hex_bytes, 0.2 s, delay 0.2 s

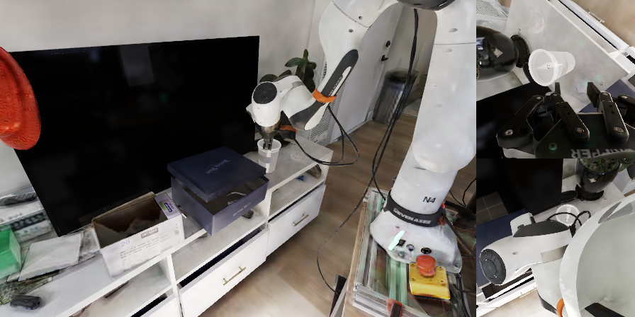R 144 486 908, 18 78 60, -16 62 -76, 45. Camera 736, 1 53 85, 100 -3 0

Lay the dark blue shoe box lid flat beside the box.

8097D38D68417F17F7A23
